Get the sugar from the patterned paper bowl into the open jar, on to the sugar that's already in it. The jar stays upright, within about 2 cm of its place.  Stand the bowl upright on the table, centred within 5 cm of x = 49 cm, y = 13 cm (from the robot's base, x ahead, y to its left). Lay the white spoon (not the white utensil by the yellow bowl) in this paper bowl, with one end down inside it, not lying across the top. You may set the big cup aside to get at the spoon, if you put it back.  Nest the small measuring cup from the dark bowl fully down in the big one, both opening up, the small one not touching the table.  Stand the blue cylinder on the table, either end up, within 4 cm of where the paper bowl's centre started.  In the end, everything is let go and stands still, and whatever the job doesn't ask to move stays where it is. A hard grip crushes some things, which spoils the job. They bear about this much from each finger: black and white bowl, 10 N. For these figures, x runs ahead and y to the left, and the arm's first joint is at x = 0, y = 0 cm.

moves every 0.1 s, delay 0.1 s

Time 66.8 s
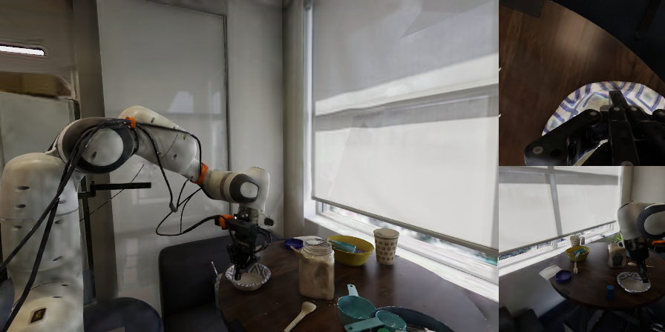C505 R488601436479595478422497563000e419494376

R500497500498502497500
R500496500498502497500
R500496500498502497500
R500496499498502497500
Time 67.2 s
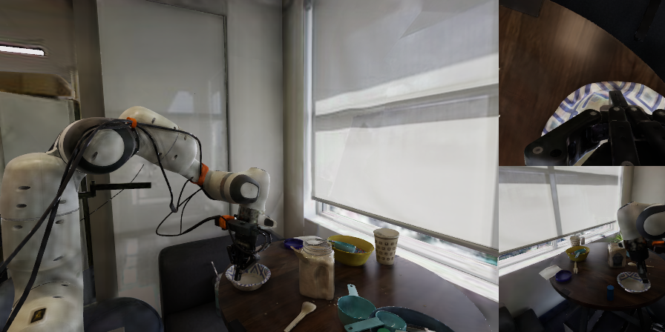C505 R488601437479595478423498564000e420494376

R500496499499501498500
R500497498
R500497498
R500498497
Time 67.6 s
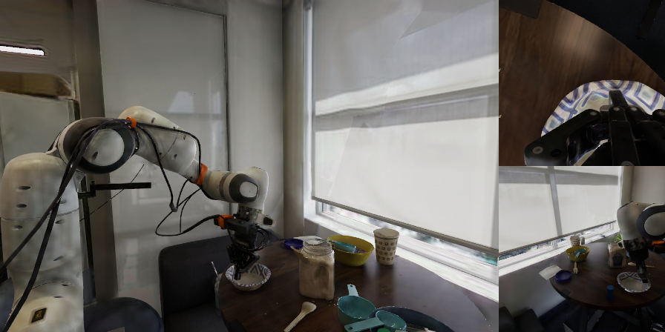C505 R488601437480595477424500565000e419494376

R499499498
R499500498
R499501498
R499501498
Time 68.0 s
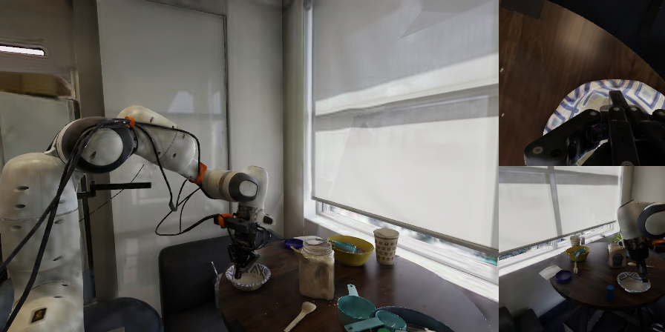C505 R488600437481595477424500565000e419494376

R499501498
R499501498
R499501498
R499501498
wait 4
R502486497501500499527
R504472496502500498527
R514472486503499497524
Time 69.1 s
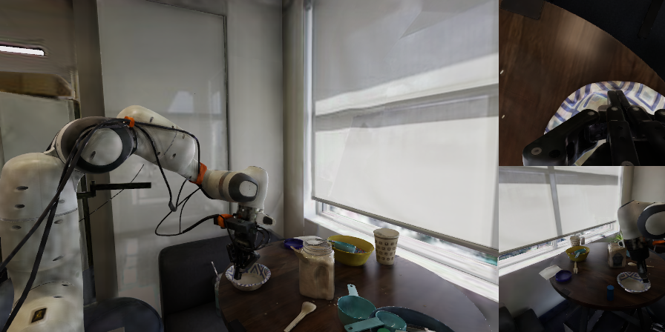C505 R488599436481595477424500565008e418494376

R524477477505498496514
R529485471505498497500
R533495467505498497500
R535502467506497496500
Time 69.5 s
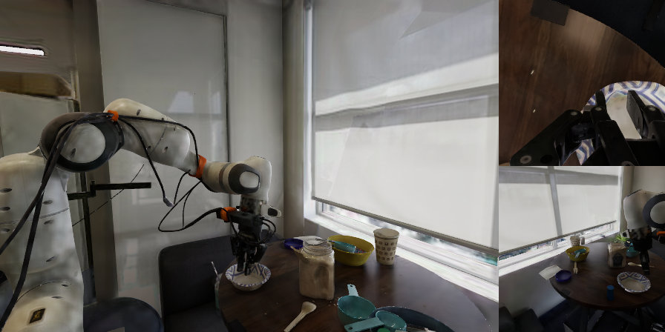C505 R495592430484597481424501565027e415493372

R534505470506497495500
R533505471506497495500
R533504471507497494500
R532503472506496494500
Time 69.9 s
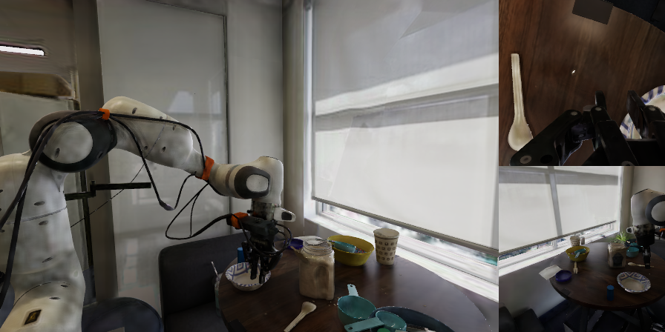C505 R505593420488598486424500565027e415492369

R533503470506496494500
R533503471506497495500
R532503473506497495500
R524503481505497496500
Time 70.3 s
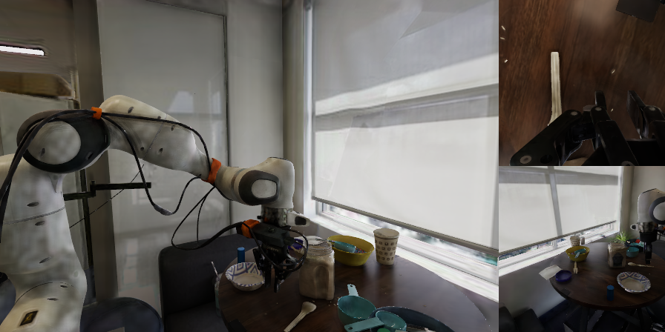C505 R515594410494599492423500564027e415492367

R520503486505497497500
R518503491504497497500
R517503493504498497500
R516504494504498498500
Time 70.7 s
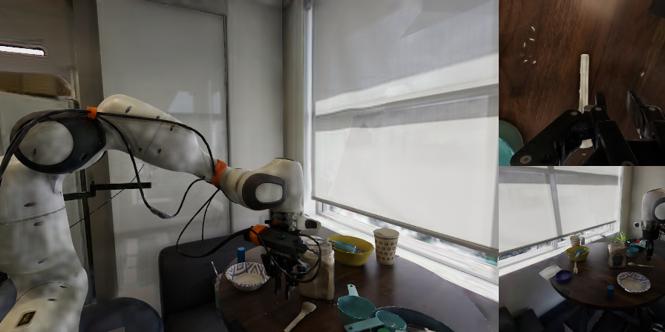C505 R521594404497600494422501563027e416492366

R514504495504498498500
R513505496504498499500
R513505498504498499500
R513505499504499499500
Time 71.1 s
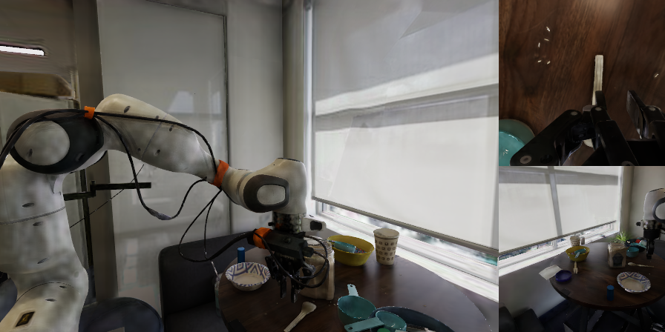C505 R524593400499600496422502562027e416492365

R513505499504499499500
R512505500504499499500
R510505502504499500500
R508505504503498500500
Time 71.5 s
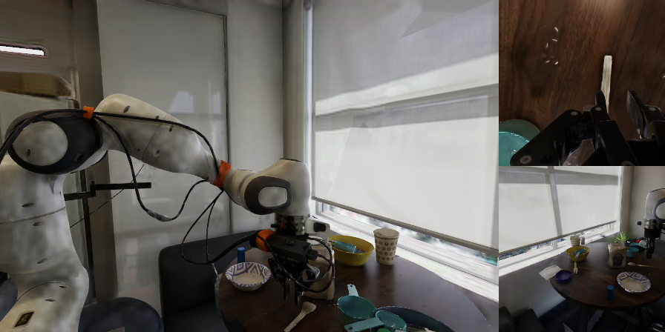C505 R525594398500600497422502562027e416492365

R507505505503498500500
R507504506
R507504506
R506504504
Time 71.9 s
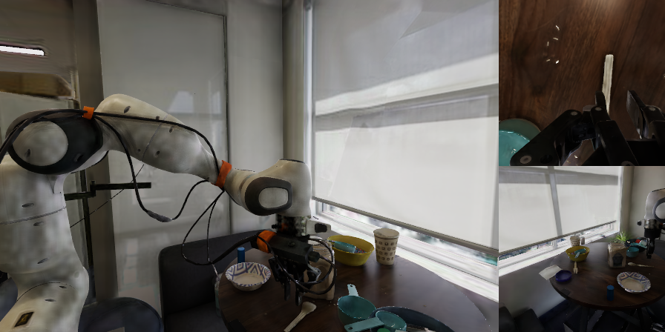C505 R526594399500600498421501562027e417492365

R505503502
R504501501
R503498501
R502497501
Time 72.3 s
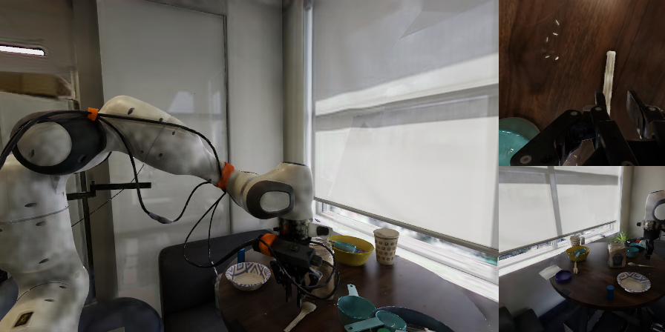C505 R527595399500600500421500561027e418493365

R501497501
hold
hold
hold
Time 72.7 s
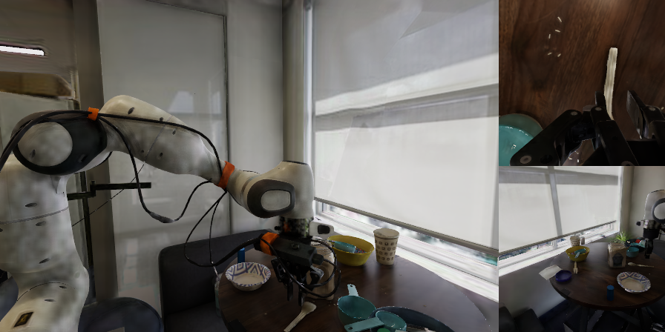C505 R528595400501600500421500561027e418493366

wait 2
R498512501499503501500
R498522502499505501500
R498529502499506501500
R498524503500506500500
R499522502500505499500
